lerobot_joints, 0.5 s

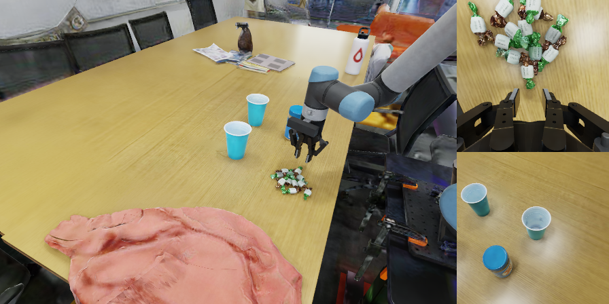R joints -206 -66 127 -151 -90 -111, 473 -77 62, 0 0 -100, 100 -9 0, 31. Camera 258 705 628, 45 -67 -59, -81 -58 4
{"j1.pos": -205.6, "j2.pos": -65.7, "j3.pos": 127.3, "j4.pos": -151.5, "j5.pos": -89.8, "j6.pos": -110.5, "grip.pos": 36}

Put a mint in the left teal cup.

{"j1.pos": -205.5, "j2.pos": -65.1, "j3.pos": 128.2, "j4.pos": -153.1, "j5.pos": -89.8, "j6.pos": -108.6, "grip.pos": 36}
